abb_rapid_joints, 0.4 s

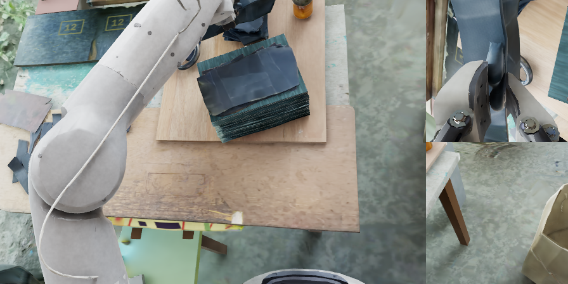R joints -78 -57 120 -131 -34 -8 77, 456 -336 292, 93 27 -24, 28 -96 1, 126. L joints 155 77 -140 -51 2 -33 -47, 673 175 233, 52 4 -85, -81 -29 -51, 10. Camera 149 1 867, 33 26 -91, 8 -97 -25
T_ROB_R: MoveAbsJ [-78.4,-57.2,119.6,-131.1,-34.1,-7.9,77.5], vmax, fine, tool0;
T_ROB_R: g_MoveTo 126.2;
T_ROB_L: MoveAbsJ [154.8,77.1,-140.1,-51.1,1.9,-33.3,-47.3], vmax, fine, tool0;
T_ROB_L: g_MoveTo 9.6;

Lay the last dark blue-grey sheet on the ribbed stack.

T_ROB_L: MoveAbsJ [154.5,76.1,-140.6,-53.7,-1.2,-33.7,-49.5], vmax, fine, tool0;
T_ROB_L: g_MoveTo 0.0;
